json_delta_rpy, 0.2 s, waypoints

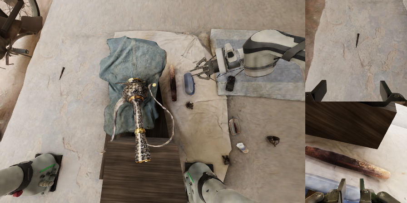R 613 -422 98, -8 82 -56, 93 26 25, 26. L 353 525 390, 47 0 -88, 1 -100 1, 88. Camera 298 -197 685, 20 3 -98, 5 -100 -2

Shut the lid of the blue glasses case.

{"right": {"position": {"x": -9.1, "y": 5.9, "z": 4.2}, "rotation": {"roll": -1.3, "pitch": 1.0, "yaw": -1.0}}}
